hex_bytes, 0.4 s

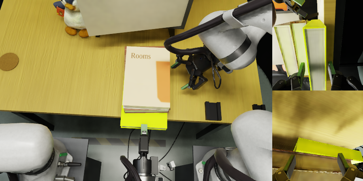R 163 804 357, -57 81 -17, 37 7 -93, 90. L 30 842 164, 3 -1 100, 0 100 1, 55. Camera 863, 0 94 35, 100 0 0

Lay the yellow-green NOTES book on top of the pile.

6578E15E6781A035540007FB807936800800800643
